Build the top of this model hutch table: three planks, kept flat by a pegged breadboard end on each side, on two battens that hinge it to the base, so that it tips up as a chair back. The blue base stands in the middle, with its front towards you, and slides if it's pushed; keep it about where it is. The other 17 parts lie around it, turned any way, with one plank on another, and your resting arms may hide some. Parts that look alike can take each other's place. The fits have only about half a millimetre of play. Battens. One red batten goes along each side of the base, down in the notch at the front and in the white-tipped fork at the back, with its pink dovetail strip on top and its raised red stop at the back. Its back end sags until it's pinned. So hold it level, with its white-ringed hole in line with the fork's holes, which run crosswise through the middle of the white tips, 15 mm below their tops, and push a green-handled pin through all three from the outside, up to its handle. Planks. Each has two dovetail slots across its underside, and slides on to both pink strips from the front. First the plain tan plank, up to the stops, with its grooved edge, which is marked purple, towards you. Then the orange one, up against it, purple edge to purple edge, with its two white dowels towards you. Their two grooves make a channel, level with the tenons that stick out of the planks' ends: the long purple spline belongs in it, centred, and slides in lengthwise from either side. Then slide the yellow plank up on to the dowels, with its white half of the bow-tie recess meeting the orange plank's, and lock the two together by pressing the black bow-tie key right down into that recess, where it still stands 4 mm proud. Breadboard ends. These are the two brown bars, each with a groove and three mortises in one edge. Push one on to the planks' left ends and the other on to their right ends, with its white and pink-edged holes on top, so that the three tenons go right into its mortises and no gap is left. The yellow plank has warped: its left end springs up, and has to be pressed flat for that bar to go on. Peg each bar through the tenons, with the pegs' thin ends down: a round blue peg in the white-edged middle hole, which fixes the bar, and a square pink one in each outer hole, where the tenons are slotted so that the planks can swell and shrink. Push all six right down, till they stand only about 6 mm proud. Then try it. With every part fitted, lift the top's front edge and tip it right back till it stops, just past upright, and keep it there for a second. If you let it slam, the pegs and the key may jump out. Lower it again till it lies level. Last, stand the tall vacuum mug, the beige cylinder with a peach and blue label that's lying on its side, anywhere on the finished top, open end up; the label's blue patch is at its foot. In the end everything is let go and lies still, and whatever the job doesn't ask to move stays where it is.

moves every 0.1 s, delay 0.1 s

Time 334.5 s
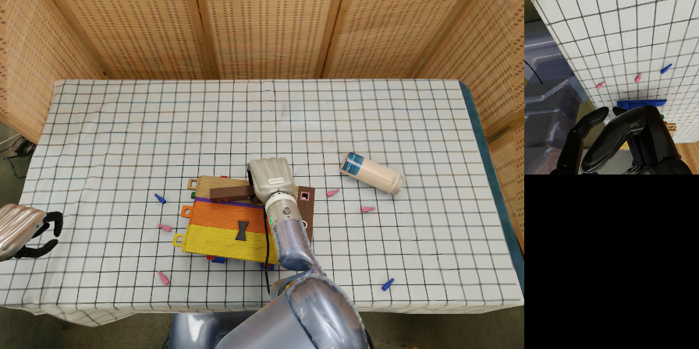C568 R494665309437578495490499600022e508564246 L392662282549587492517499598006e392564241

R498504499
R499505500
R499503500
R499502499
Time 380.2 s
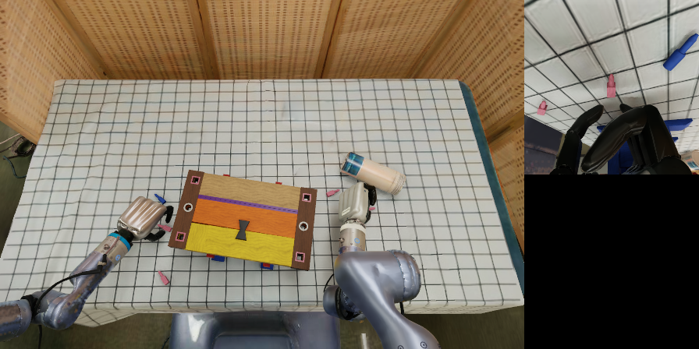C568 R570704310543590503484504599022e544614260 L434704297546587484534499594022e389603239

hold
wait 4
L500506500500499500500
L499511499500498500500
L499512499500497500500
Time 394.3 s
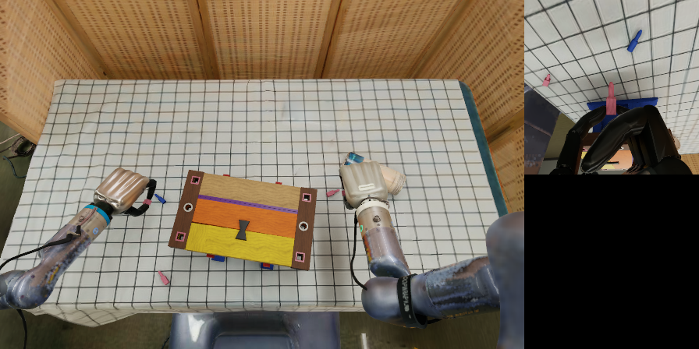C568 R547669309464593502498497600011e569571258 L430679308547587486528500596011e384585236

R481487498500503519494 L518480513496499484495
R481488499501503519494 L521480513496499484495
R480490500501502518494 L525481512496499483495
R480492500500502518494 L526481511496499483495
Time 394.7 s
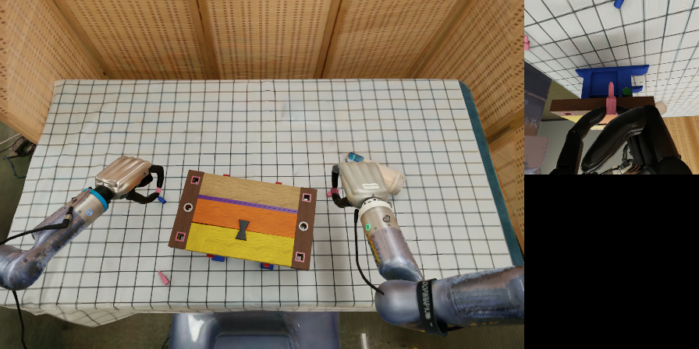C568 R538664308437578505504497600011e576570255 L441670313572567481525500597011e382588233

R480494500500503518494 L527483511497499484495
R483496500501503517494 L526484511498500486495
R488498500501501511494 L519488508499501491495
R491499501501501509494 L516492506499501494495
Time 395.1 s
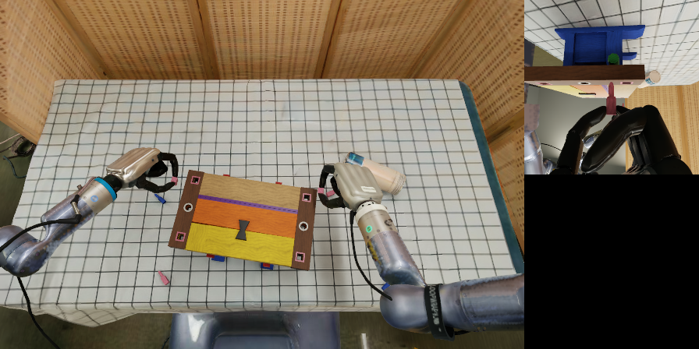C568 R532663308422562507507499600011e581574253 L450664316584550480523501597011e384591235

R489498501500502510494 L516491506499499492495
R490499500500501509494 L517491506499500492495
R492499501501501507494 L514493505499500493495
R495500501500501505494 L510495504500501496495
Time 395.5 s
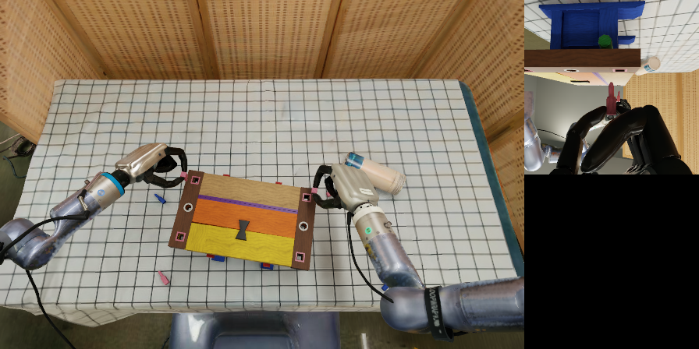C568 R528662308415553508509500600011e583577252 L456662318589540479522501598011e386591238

R495500501500501505494 L507500503500500497495
R495502501501500504494 L505503503501500498495
R495504500501500504494 L505505502500500497495
R495503501500501504494 L504505502
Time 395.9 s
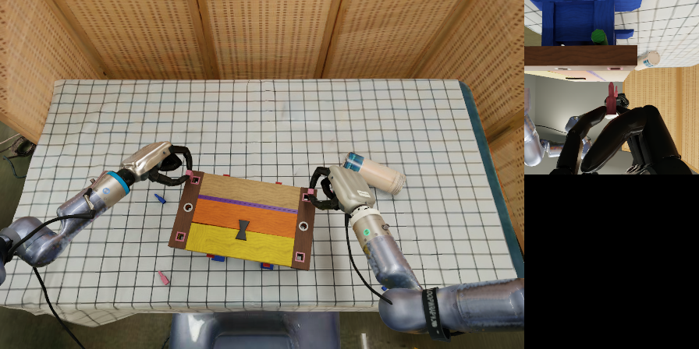C568 R526664308412547509510500600011e584581252 L458663319591536480521501598011e387593240

R495503501500501505494 L505505502500500498495
R496501502501501504494 L505503501
L503502500
R499498501 L502499501
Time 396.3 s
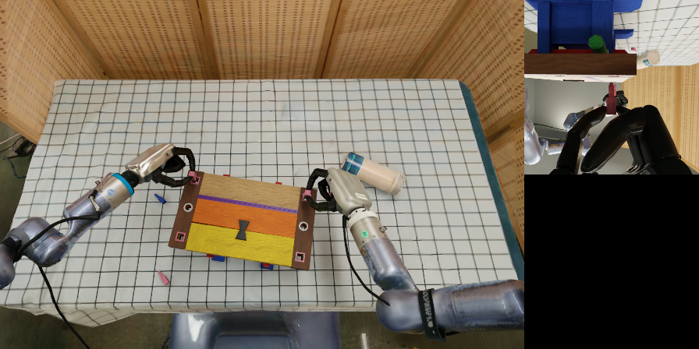C568 R525665308410543509511501599011e585584252 L459665319592533480521502598011e388595241

R499498501 L501498502
R499499501 L501498501
L501498501
L501498501
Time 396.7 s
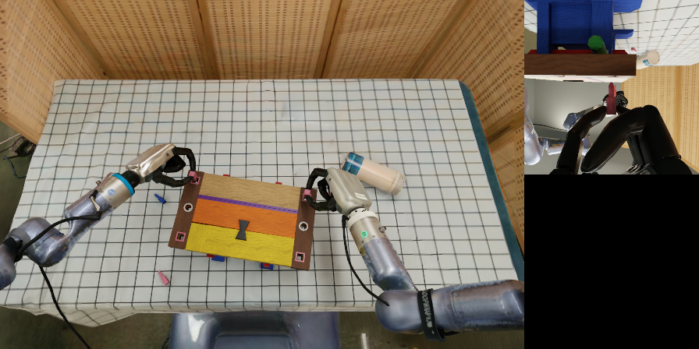C568 R525665308410543510511501599011e585585252 L459665319592533480521502598011e388595241

hold
hold
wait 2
R502502500499501499494 L498502500501498500495
R505505500498502498494 L497505500501496499495
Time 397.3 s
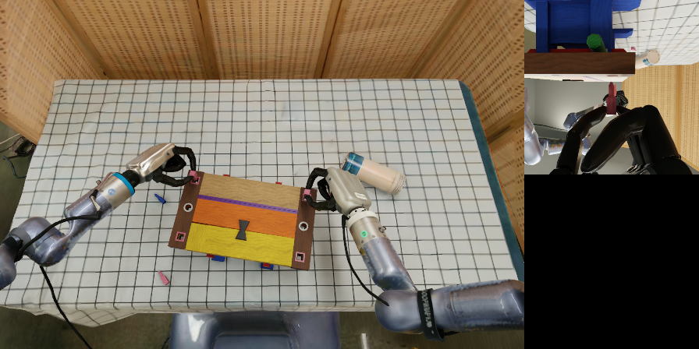C568 R525665308410543510512501599011e585585253 L459665320592535481521500598011e388596241

R504508499 L498509499499497498495
R501509499 L500510499
R501510499 L500509500
R502507500 L501505500
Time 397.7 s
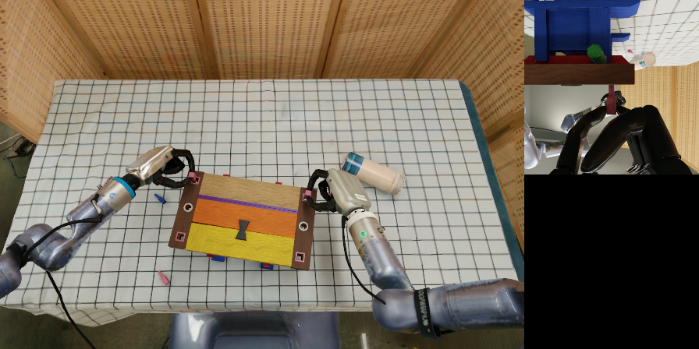C568 R526668308411544511513502599011e584587253 L458668320593533483518500598011e388599240

R502506499 L501505499
R501508499 L500507499
R501509499 L500509499
R501508499 L500508500
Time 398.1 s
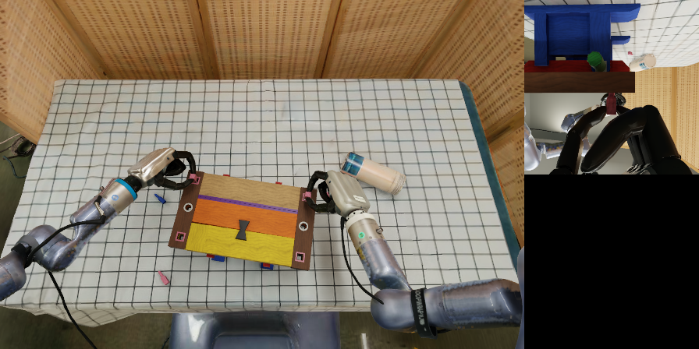C568 R526670308411544511513502599011e584589253 L458671320593533483518500598011e389601240

R501505499 L501504500
R501503499 L501502499
hold
R501501499
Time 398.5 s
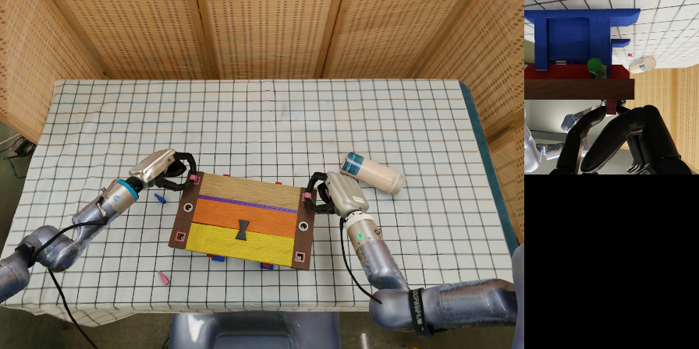C568 R526672308411544511513502599011e584590253 L458672320593533483518500598011e389602240

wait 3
R501501500500500499518 L500500500500500500518
R500500500500500500518 L500500500500500500518
R500500500500500500511 L500500500500500500511
hold
R500494500 L501493500
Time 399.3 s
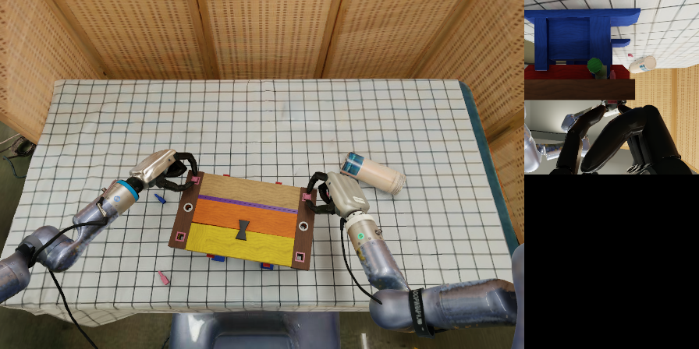C568 R526672308411544511513502599017e584590253 L459672320593533483518500598017e389601240

R500487500 L501487501
R499490501 L500489502
R498496501 L498496501
hold
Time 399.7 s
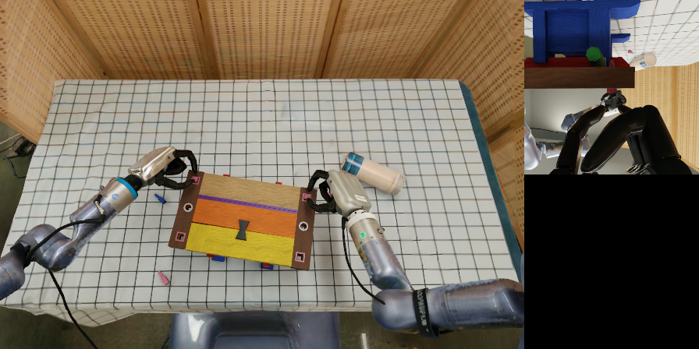C568 R526669308411545511513502599017e584587253 L459668320593533482519500598017e389600240

hold
hold
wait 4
R497500503500500500487 L503500502500500500487
R493501506500500500487 L506500503500500500487
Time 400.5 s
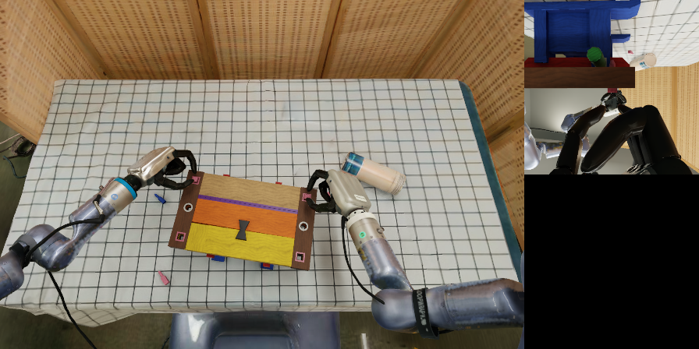C568 R526669308411544511513502599016e584587253 L459668320593533483518500598016e389600240

R495504505 L505504502
R499506502 L502507501500500500505
R501507500 L500509500500500500505
R501506499 L501506499
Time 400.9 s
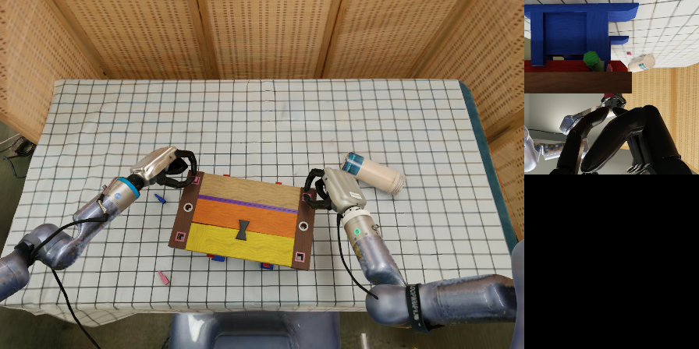C568 R524670310411544511513502599006e582588254 L459670321593533483518500598005e389601240

R502505500 L501505499
R502505501 L501505500
R502507500 L501506500
R501507499 L502506500
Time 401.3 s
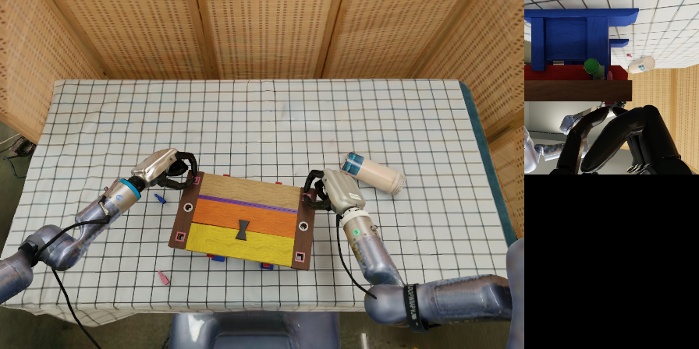C568 R524672310411544511513502599006e582590254 L459672321593533483518500598005e390602241

R502504500 L502504499
R502502500 L502502499
L502502499
L502502499
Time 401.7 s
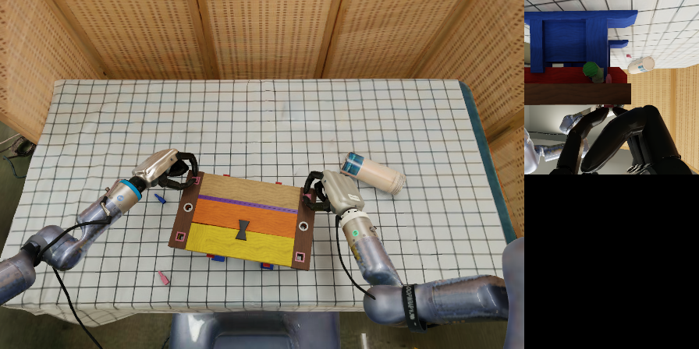C568 R524673310411544511513502599006e582591254 L459673321593533483518500598005e391603241

L501502499
L501502499
L501502499
L501502499
L501502499
L501502499
L501502499
L501502499
L501502499
R500501500 L501502499
R500502500 L501502499
R500502500 L501502499
L501502499
L501502499
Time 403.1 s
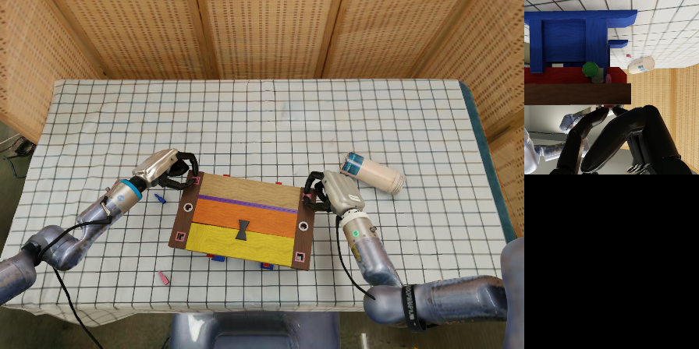C568 R524673310411544511513501599006e582592254 L460673321593533483518500598005e391603241

L501502499
L501502499
L501502499
L501502498
L501502498
L501502499
L501502499
L501502499
L501502498
L501502498
R502491498500499498524 L498493499500501502523
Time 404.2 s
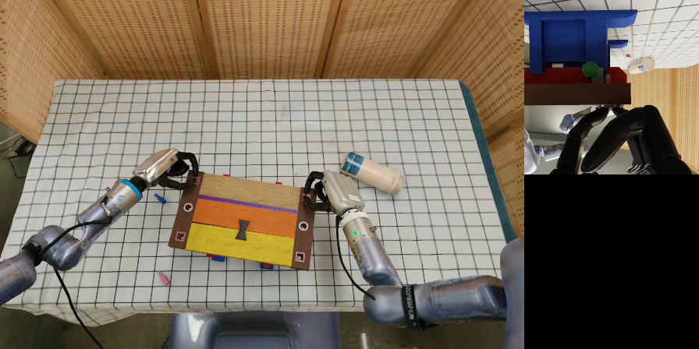C568 R524673310411544511513501599006e583591254 L460673321593533483518499598005e390602241

R504481496501498497524 L496484499501501504523
R512484490504496491514 L483489500505502510513
R518491484507493486505 L472500500507504514505
R521497480507492484500 L467509500507504516500
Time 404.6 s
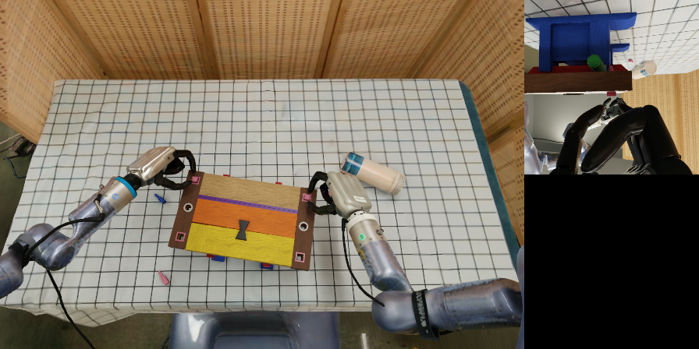C568 R528670306416553508508498600021e584587253 L456670320588543482522498598021e388599240

R522499481507493484500 L468510501508504517500
R521501481506493485500 L471511501507504517500
R521502481506493485500 L473512500507504517500
R521504480507492484500 L475512499507504516500
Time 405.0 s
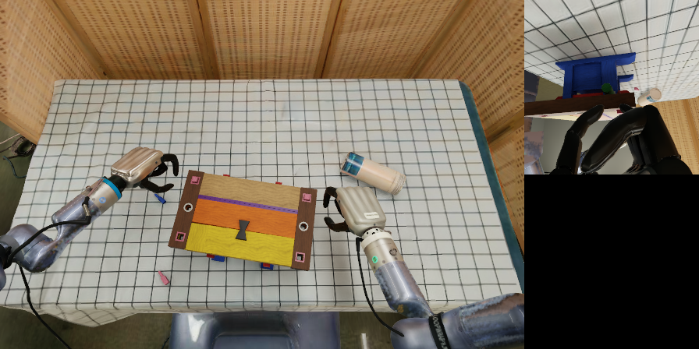C568 R537672297430571504495489599021e586587251 L444675320573566482530494595022e386596238

R520505480507492485500 L478511499507504515500
R519507479506493485500 L480511499507504515500
R520507481506493485500 L484512498507504515500
R519509480506492485500 L486513498507504515500
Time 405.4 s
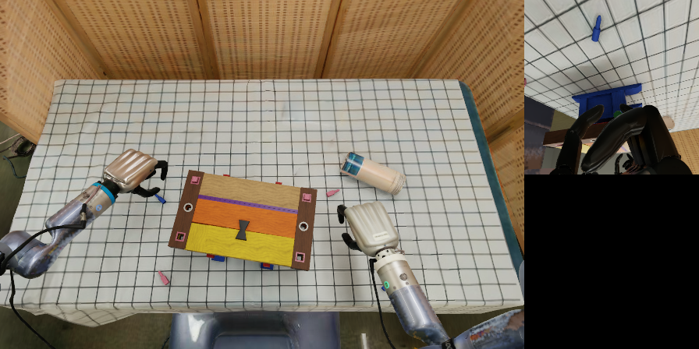C568 R548676287451587504479484596021e589593249 L433681319549586486540492591022e384599234

R521509481507492484500 L488512499506504514500
R520511481507493485500 L490512499506504514500
R520512481507493485500 L492512499507504514500
R520513480507493485500 L496513498507503513500
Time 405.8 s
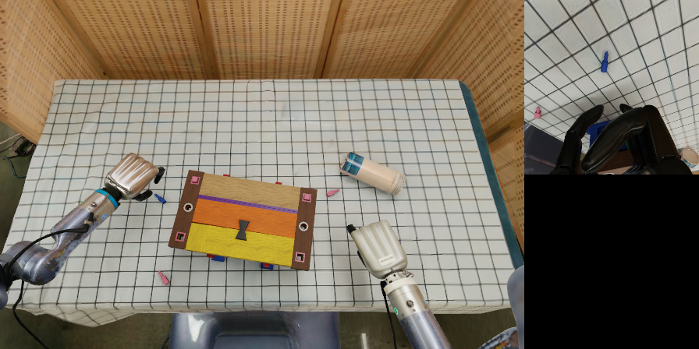C568 R557682279473596507464483592021e591601245 L428687319525597493549494587022e384605229

R520513481507492485500 L497513498507503514500e504522489
R520515481506492485500 L501513497505502512500
R521516481506492485500e509521477 L500513498506503513500
R520517480507493485500e510521473 L502512499507504514500
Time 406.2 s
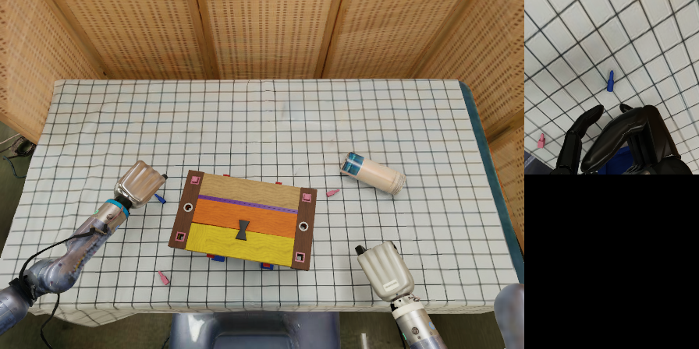C568 R566689271495599514449486585021e593610239 L427692318502600502555497583022e386612227

R520517481507493485500 L501513499507504515500
R511510489504496492500 L502508499504502508500
R509508492504497494500 L502507499504501507500
R510508492505496492500 L500507501505502509500
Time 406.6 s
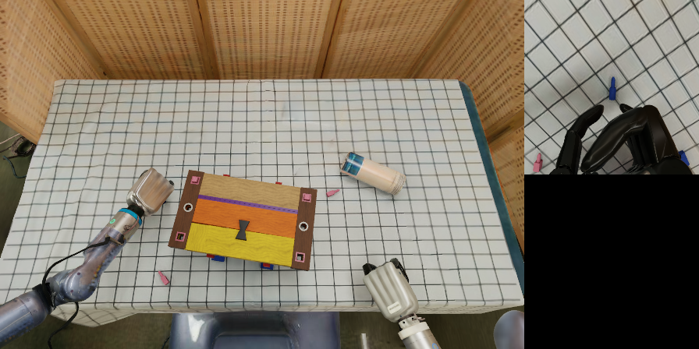C568 R572695264510597520441489580021e595617231 L426696318485598511559501581022e388614229

R510510490504496492500 L503509499503502507500
R508506494503497494500e505506484 L501506500503501507500
R505506496502498496500e505504486 L501507501503501505500
R504505499502499498500 L501508500502501503500
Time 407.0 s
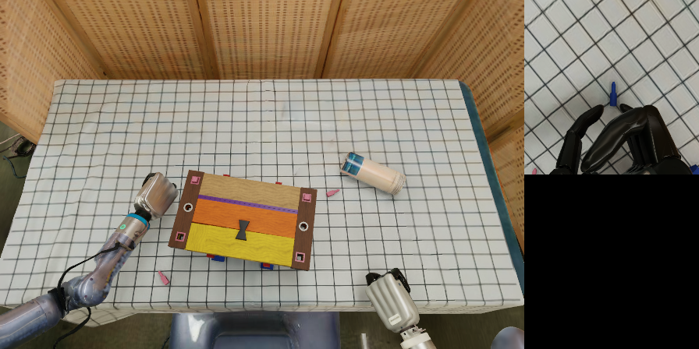C568 R576700260519596523437494577021e596621226 L428699318476596515561503579022e391618230

R502504500502499499500 L499507500501500503500
R501504500502499499500 L499505501501500502500
R501504500502499499500 L500505501501500502500
R501504500502499499500 L500505501502501503500
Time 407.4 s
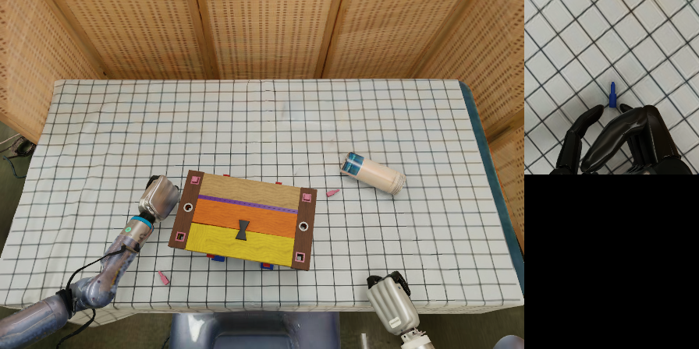C568 R577703260521595525435494576021e596623224 L428702317473595516562504578022e392620230

R501504500502499499500 L501505500
L500503500
hold
R500497502
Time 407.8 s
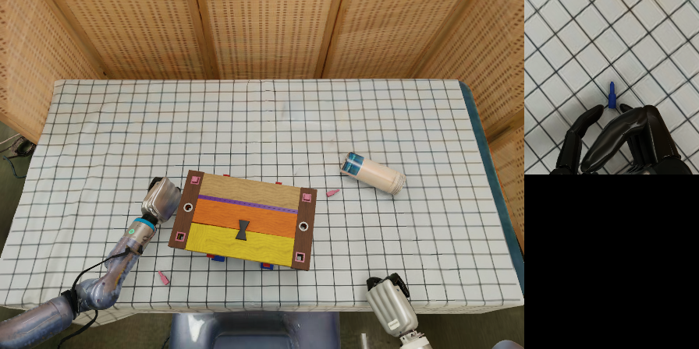C568 R577704259522594526434494575021e595625222 L428703317471594518563505578022e394621230

R500497502
R500497501
R500498501
hold
hold
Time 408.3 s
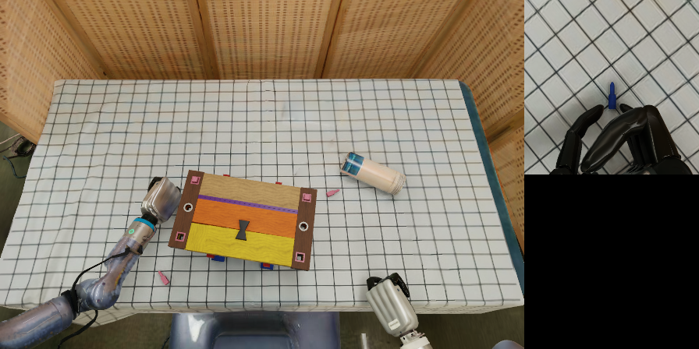C568 R577704259521594527434494575021e595625222 L428703318471594518562504578022e394622230

hold
R500506500 L500506500
R501511500 L500512500
R501513499 L501513500
R501510500499501499500 L501510500
R500507500 L501505500
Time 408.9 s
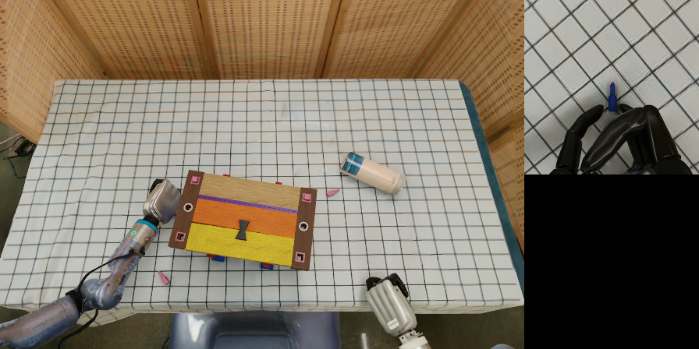C568 R578707259521594527435493575021e594627220 L428707317471594517562504578022e396624230

R500506500 L501505501
R500507500 L502506502
R500508500 L502507501
R500507500 L502505500
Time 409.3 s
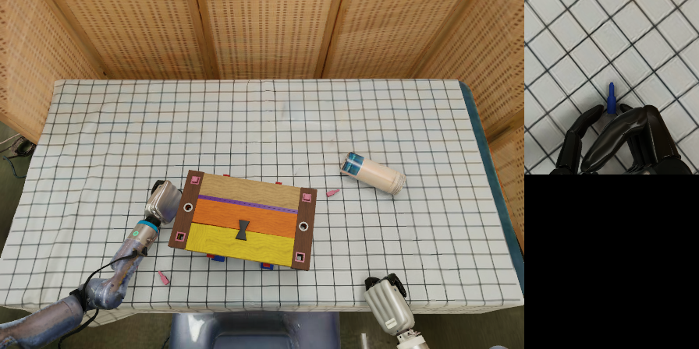C568 R578710259522594526435494576022e593628219 L428710318471594518562504578022e398625231

R500506500 L501504501
R500504500 L501502501
R500503500 L501502500
R500503500 L501502499
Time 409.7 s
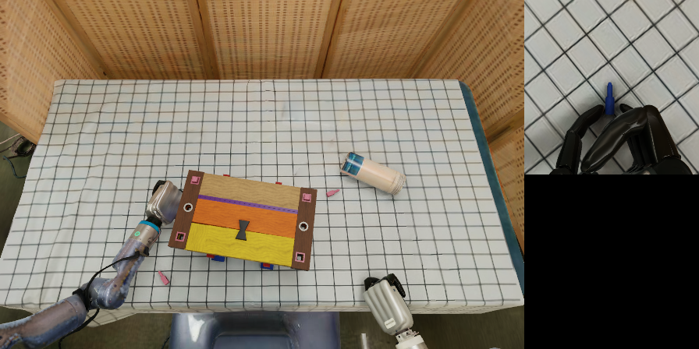C568 R578711259522594526435494576022e593629219 L428711318471594518562504578022e399626231

R500503500 L501502499
R500503500 L501502499
R500503500 L501502499
R500503500 L501502499
R500503500 L501502499
R500503500 L501502499
R500503500 L501502499
R500503500 L501502499
R500503500 L501502499
R500503500 L501502499
R500504500499500500475 L501502499499501500475
R500505500499500500475 L500503499499501500475
R499503500500500499494 L500502500500500501495
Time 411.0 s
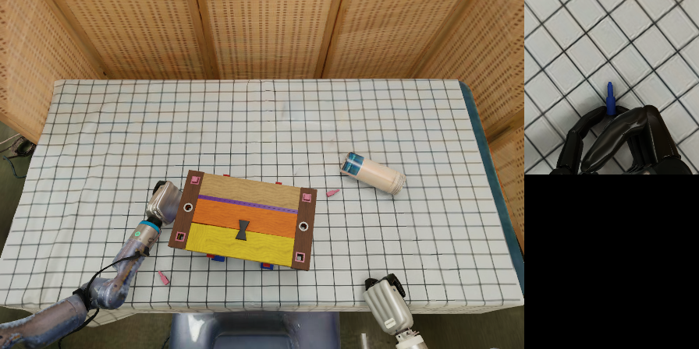C568 R578711259521594526435494576011e593630219 L428711318472594518562504578011e399626231

R500503499499500500494 L500501500500500501495
R500503498499500500494 L500501499500500499495
R500503498
R500503498
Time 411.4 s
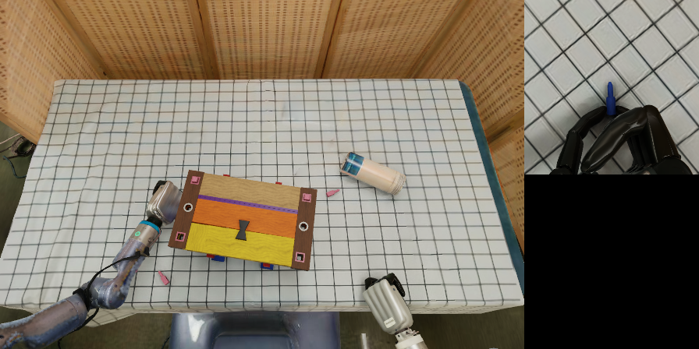C568 R578711260521594527435493576011e592630219 L428711318471594518563504578010e399626231

R500503498
R500503499
R500503499
R500503498
R500503498
R500503498
R500503498
R500503498
R500503498
R500503498
R499491499 L499489499
R498480500 L498478499499499500495
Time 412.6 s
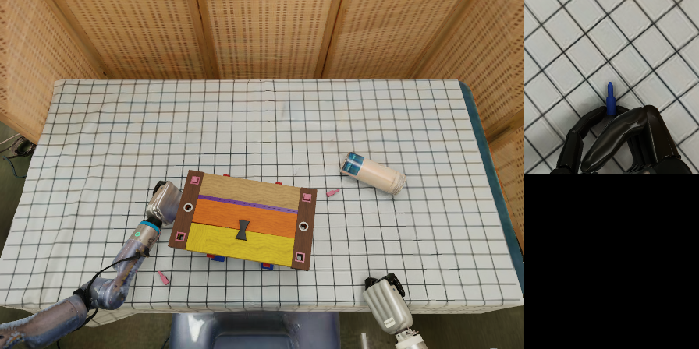C568 R578711259522594526435494576011e593629220 L428711317471594518563505578010e398625231

R490465507497500507494 L496467501497496492495
R483458511494501513494 L495463500495495484495
R481459514494502514494 L493467500495496485495
R480466512493503514494 L494473500495496487495
